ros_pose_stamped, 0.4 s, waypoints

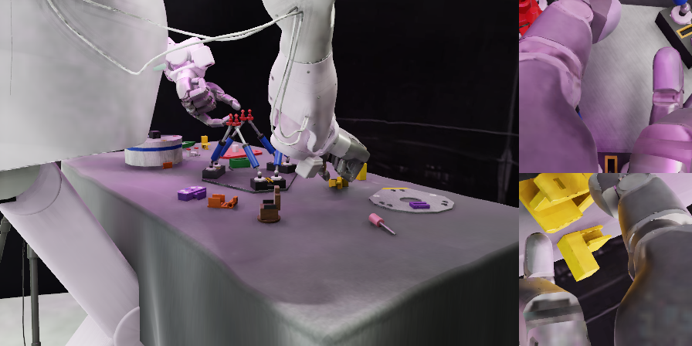R 521 -191 32, 34 40 -85, -80 60 -3, 37, tips -53 -74 197, -49 -118 196, -27 -78 95, -8 -80 90, 11 -87 79. L 399 50 168, 51 -84 -21, -77 -34 -54, 30, tips -51 75 194, -49 115 194, -30 81 94, -8 84 90, 10 90 79. Camera -225 -891 267, 58 78 -22, 80 -60 0
right_pose: {position: {x: 0.5210, y: -0.1911, z: 0.0316}, orientation: {x: -0.433, y: 0.859, z: 0.107, w: 0.251}}
right_gripper: {position: 0.0367}
right_thumb: {thumb_x: -0.0525, thumb_y: -0.0738, thumb_z: 0.1972}
right_index: {index_x: -0.0491, index_y: -0.1181, index_z: 0.1962}
right_middle: {middle_x: -0.0268, middle_y: -0.0785, middle_z: 0.0953}
right_ring: {ring_x: -0.0076, ring_y: -0.0805, ring_z: 0.0896}
right_little: {little_x: 0.0111, little_y: -0.0873, little_z: 0.0794}
left_pose: {position: {x: 0.3988, y: 0.0497, z: 0.1677}, orientation: {x: 0.540, y: -0.559, z: 0.614, w: 0.138}}
left_gripper: {position: 0.0296}
left_thumb: {thumb_x: -0.0506, thumb_y: 0.0755, thumb_z: 0.1935}
left_index: {index_x: -0.0493, index_y: 0.1147, index_z: 0.1936}
left_middle: {middle_x: -0.0295, middle_y: 0.0812, middle_z: 0.0938}
left_ring: {ring_x: -0.0077, ring_y: 0.0838, ring_z: 0.0900}
left_little: {little_x: 0.0099, little_y: 0.0896, little_z: 0.0790}

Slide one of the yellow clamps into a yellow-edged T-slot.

right_pose: {position: {x: 0.5193, y: -0.1881, z: 0.0176}, orientation: {x: -0.437, y: 0.856, z: 0.109, w: 0.255}}
right_gripper: {position: 0.0340}
right_thumb: {thumb_x: -0.0523, thumb_y: -0.0742, thumb_z: 0.1971}
right_index: {index_x: -0.0489, index_y: -0.1176, index_z: 0.1960}
left_pose: {position: {x: 0.3986, y: 0.0497, z: 0.1675}, orientation: {x: 0.539, y: -0.559, z: 0.614, w: 0.138}}
left_gripper: {position: 0.0323}
left_thumb: {thumb_x: -0.0504, thumb_y: 0.0759, thumb_z: 0.1934}
left_index: {index_x: -0.0490, index_y: 0.1139, index_z: 0.1933}
